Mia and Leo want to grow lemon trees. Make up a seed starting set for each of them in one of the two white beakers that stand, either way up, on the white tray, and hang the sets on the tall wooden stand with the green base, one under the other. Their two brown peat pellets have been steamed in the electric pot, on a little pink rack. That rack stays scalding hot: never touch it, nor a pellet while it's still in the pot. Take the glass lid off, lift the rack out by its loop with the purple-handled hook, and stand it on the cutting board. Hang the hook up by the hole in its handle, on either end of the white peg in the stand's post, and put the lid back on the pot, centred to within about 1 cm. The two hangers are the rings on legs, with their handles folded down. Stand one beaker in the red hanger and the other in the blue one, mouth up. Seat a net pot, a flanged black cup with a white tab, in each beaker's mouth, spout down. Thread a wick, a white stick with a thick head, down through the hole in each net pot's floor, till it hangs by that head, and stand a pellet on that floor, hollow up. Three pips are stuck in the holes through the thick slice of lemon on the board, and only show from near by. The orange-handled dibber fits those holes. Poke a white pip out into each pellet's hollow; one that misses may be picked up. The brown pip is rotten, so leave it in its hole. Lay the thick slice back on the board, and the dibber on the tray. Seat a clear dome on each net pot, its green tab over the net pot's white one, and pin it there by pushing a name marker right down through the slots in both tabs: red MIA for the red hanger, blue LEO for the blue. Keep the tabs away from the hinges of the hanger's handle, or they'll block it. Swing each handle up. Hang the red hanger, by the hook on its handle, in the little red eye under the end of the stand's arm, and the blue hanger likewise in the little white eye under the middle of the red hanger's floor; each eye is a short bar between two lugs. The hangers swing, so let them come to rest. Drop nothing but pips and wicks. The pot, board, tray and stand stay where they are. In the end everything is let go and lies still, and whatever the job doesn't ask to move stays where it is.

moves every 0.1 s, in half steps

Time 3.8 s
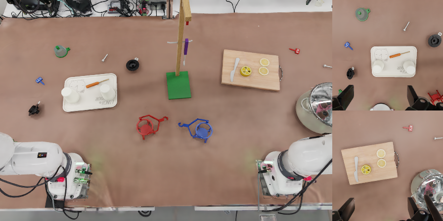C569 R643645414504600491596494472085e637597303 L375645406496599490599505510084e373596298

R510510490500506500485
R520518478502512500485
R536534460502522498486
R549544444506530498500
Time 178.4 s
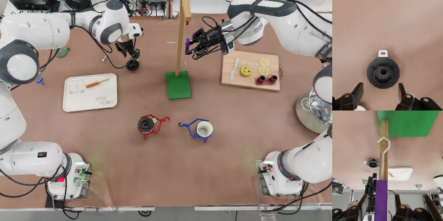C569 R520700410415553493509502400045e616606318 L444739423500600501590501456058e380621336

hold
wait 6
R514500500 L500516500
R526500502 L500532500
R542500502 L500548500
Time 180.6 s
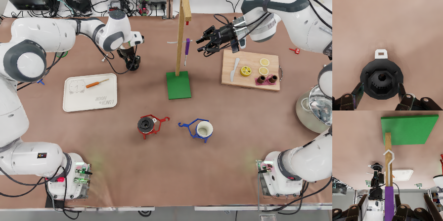C569 R533701414415552494507500400045e620606319 L443752421500600498589500455058e381627341

R514498478 L504516510506498500500
R512496480 L504510510
R508496486 L504506510
R504496492 L504504510504496500500
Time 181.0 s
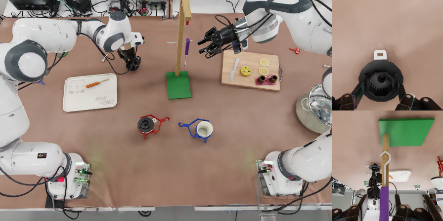C569 R535700411415552493509501400045e620604317 L444754422500600499589500455058e381627341

L502506510504496500500
R498504502 L500506508
R496506504 L500504506
R496506504
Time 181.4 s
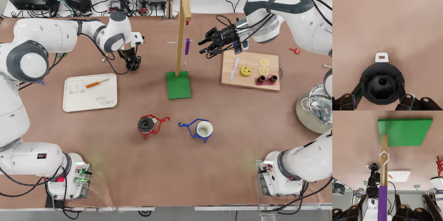C569 R536700410415553493509501400045e621604316 L444754423499600500590501456058e382627341

R496504504
R496504504
R496504506
R498504506
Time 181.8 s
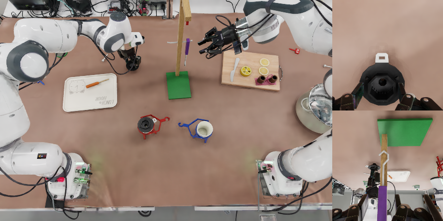C569 R535700410415553493509501400045e621604316 L444754423500600500590501457058e382628341

R498504506
R498504506
R498504506 L500500498500500500460
R498504506 L500500498500500500460
